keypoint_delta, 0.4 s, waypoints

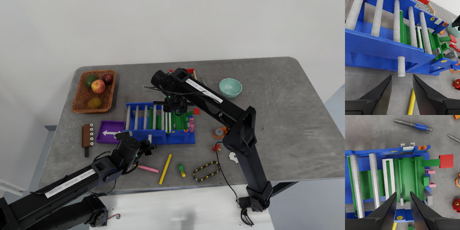R 2 691 493, 0 97 25, 100 1 -4, 20. L -123 734 364, 28 62 73, 91 -42 1, 29. Camera 865, -1 82 57, 100 1 0

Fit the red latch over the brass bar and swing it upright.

R535499536508501502512503474 L500497501496500502504496502
